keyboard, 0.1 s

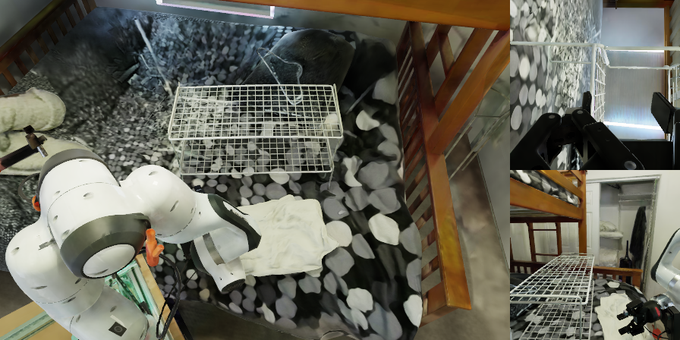R -183 926 571, -37 16 92, -4 -99 15, 61. Camera 1146, 0 81 59, 100 0 0

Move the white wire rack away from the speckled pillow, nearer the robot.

> a3 f5 w8 i1 x1
